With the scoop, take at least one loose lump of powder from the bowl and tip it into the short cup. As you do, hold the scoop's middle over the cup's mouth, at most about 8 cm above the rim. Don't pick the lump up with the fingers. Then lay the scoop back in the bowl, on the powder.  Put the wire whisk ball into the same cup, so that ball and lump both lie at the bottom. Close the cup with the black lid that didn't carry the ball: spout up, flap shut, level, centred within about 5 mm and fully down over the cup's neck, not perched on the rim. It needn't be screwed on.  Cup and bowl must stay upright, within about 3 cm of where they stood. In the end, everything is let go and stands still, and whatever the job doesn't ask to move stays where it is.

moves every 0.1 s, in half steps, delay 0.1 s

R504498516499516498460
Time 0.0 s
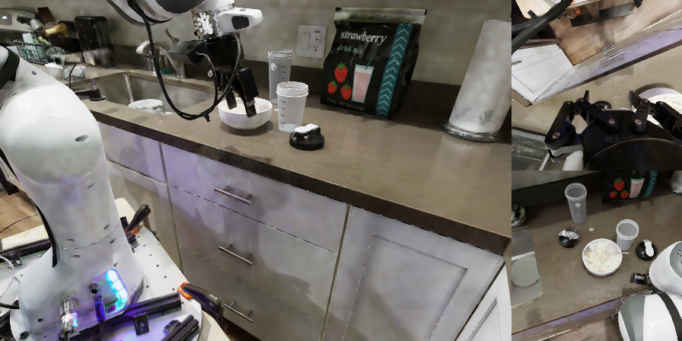C531 R494562412524597503449510586088e394468330

R507496530497532495460
R512494546496546493460
R516494555495554491460
R519494556493558492460
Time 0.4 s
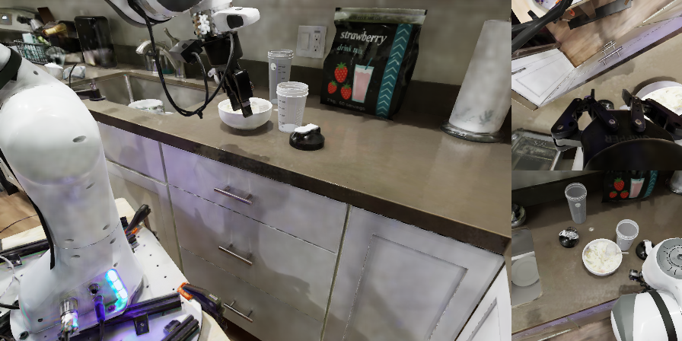C531 R493561415526596500462511592060e394467334

R523494554492560493466
R523494554492560493476
R524492556492560493486
R522492556493560492500
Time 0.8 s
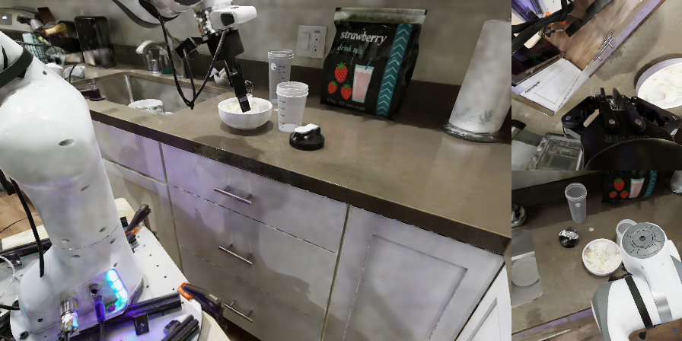C531 R495561423529595491489513599022e398464344

R522492556495558491500
R522492556494558489500
R522490556494558489500
R520490557495558487500
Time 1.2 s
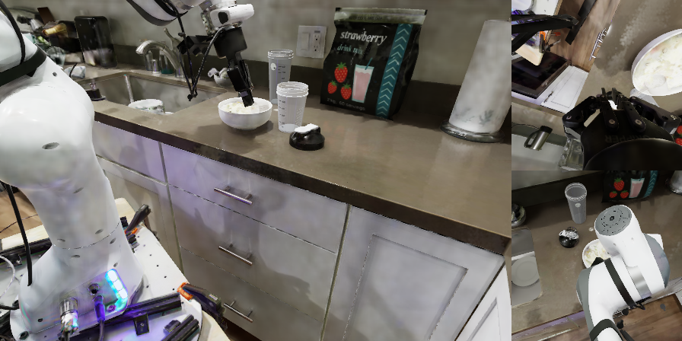C531 R497560431531593480521514597020e406462355

R521490559497558486500
R519492560496558484500
R519492560498558483500
R519492560498558483500
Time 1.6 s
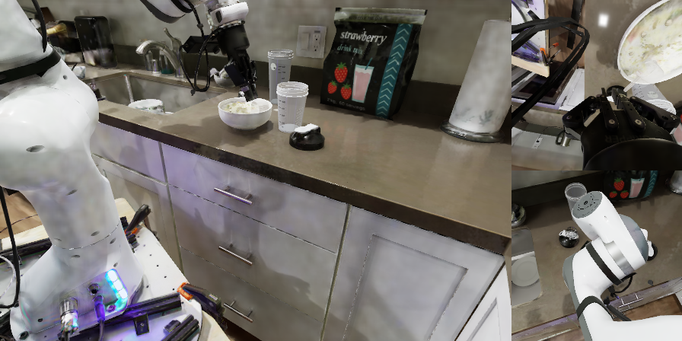C531 R499559438532590471545512589020e415461361

R518492563499558482500
R519492560498554483500
R517494557500548487500
R516498550500542488500
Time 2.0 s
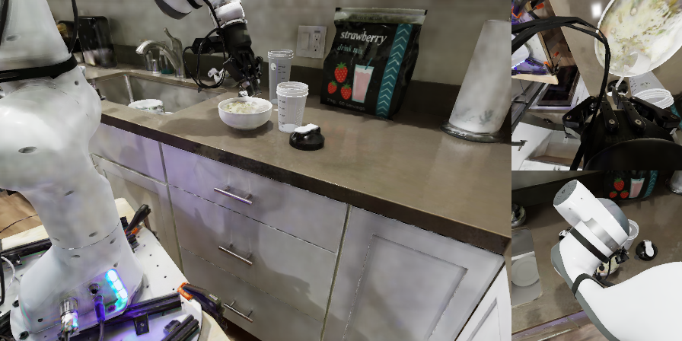C531 R501558445533586462567507574020e430462367

R511500537501530493500
R506500531500524496500
R501496527497522495500
R501492527498522492500
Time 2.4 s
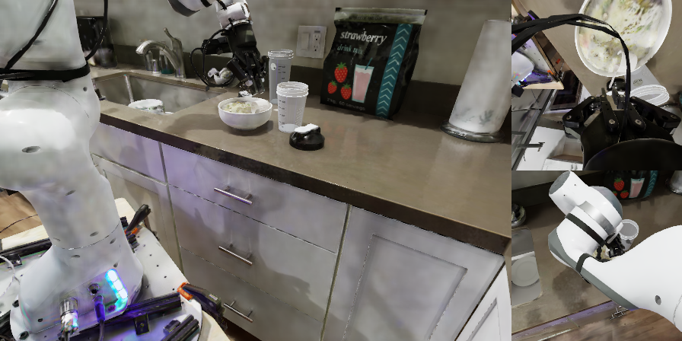C531 R503558450531585458578503563020e443465371

R501492527498522492500
R503494526498522492500
R504494520496518493500
R506496515497514495500
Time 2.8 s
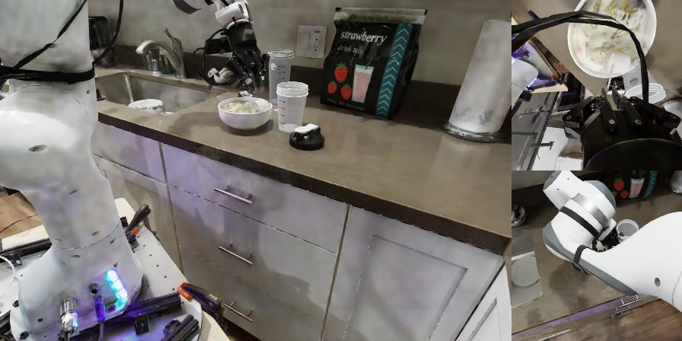C531 R502558453530584455583500556020e449467374

R506496511498508496500
R505496504497506499500
R505494502
R504492500
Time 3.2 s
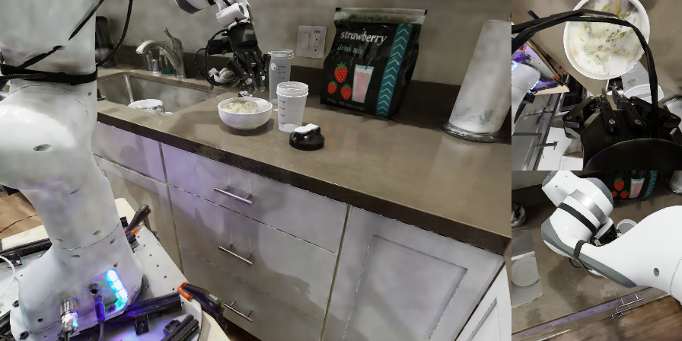C531 R503558454529584454585500553020e451469375

R503492501
R501494502
hold
hold
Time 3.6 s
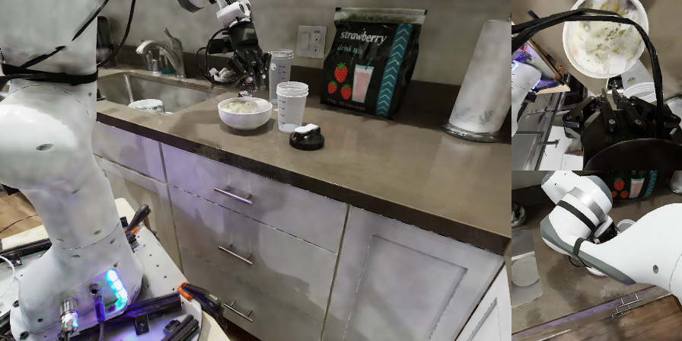C531 R503557454529583452585500552020e452469376

hold
hold
hold
hold
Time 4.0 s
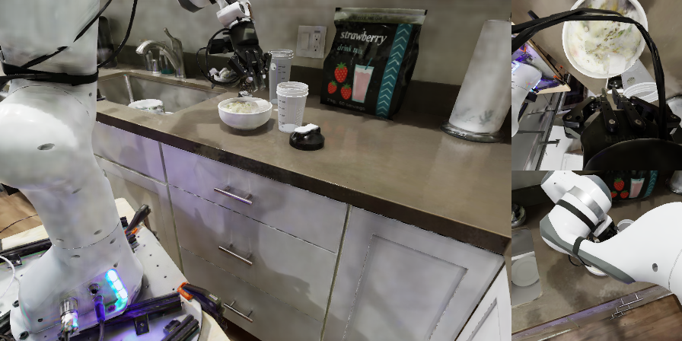C531 R503557454529583452586500552020e453469377

hold
R510520492496500497500
R516536487493502495500
R515542485493502495500
R514548483494502497500
R510544481
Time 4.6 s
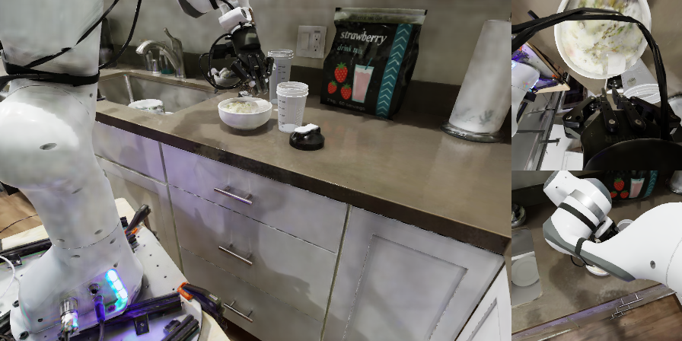C531 R505561453530581450586500551020e454471378

R510536481
R507526485
R506522490
R507522492
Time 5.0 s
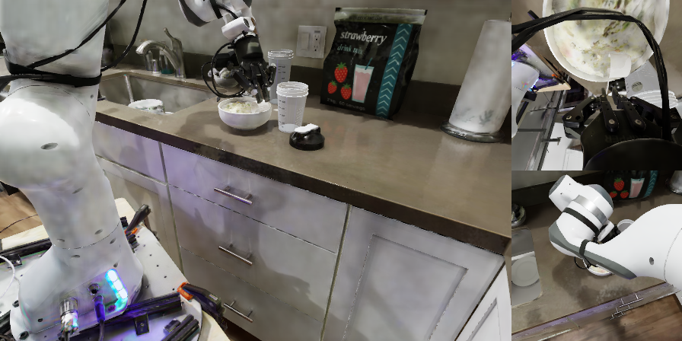C531 R506565451529579447587501550020e456472378

R507524492
R509526491
R509526488
R509522491
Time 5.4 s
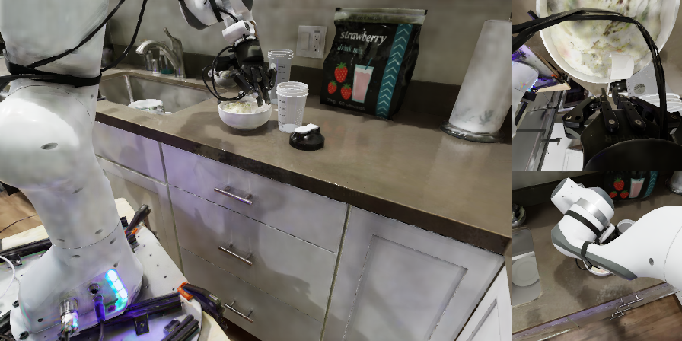C531 R507567449529579446587502550020e457472378

R508516493
R504512495
R505510497505498497500
R504508498
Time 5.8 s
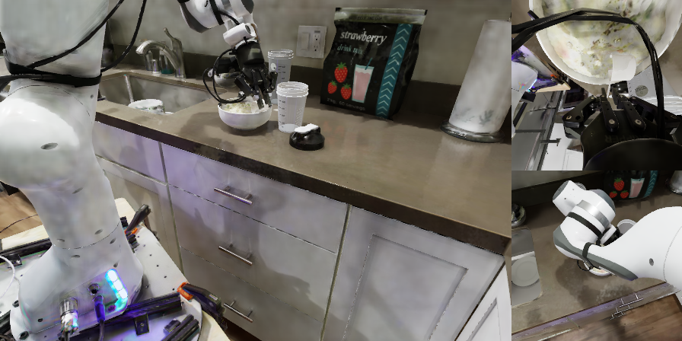C531 R507568449529579446587502550020e457472378

R504508498
R503506496
R503500494
R502496495
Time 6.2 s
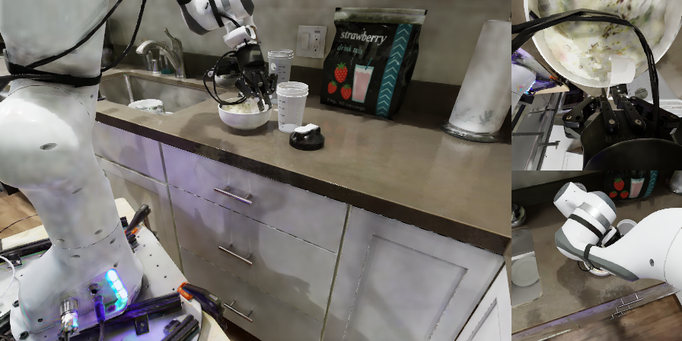C531 R508570449530580448587500550020e457472378

R500492496
R496494497
R496496500
hold
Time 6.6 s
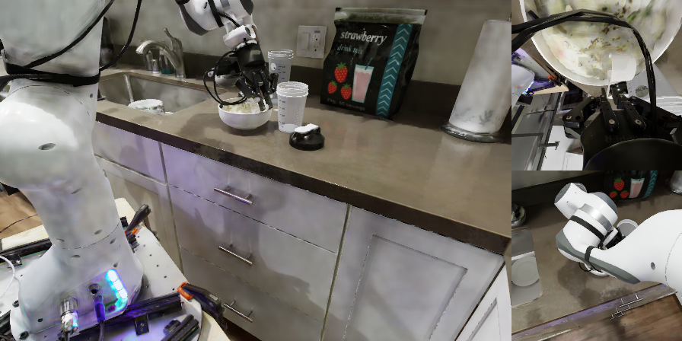C531 R508569448531580448586499550020e456471377

hold
hold
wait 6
R498504501499500503480
R498504501499500503480
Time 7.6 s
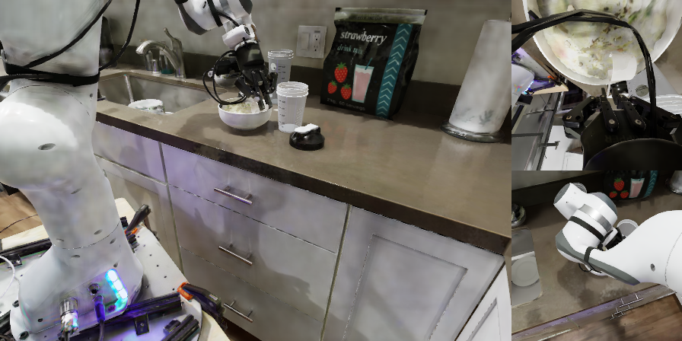C531 R508569448532580449586499551019e455471377

R498502501499500503484
R499502503499500503494
hold
hold
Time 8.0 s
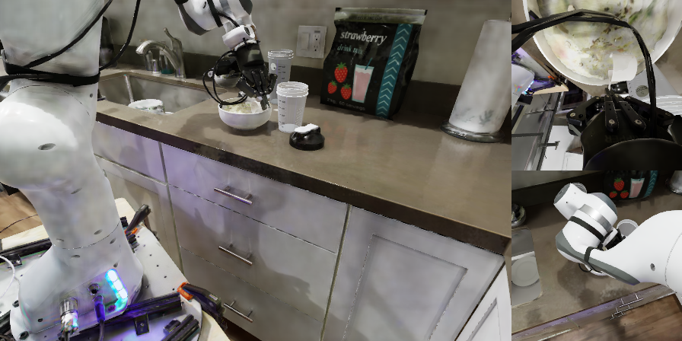C531 R508569448531580448586499551003e455471377

hold
hold
hold
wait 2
R496482500500496500498
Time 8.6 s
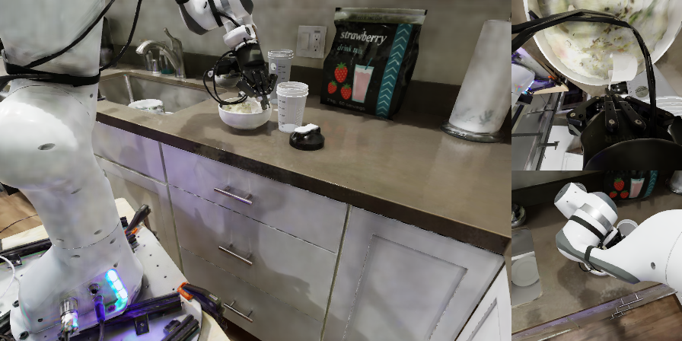C531 R508569449531580448586500551003e456471377

R493462499500494500498
R489458506502478499498
R490456510504462498498
R491462512504450495498
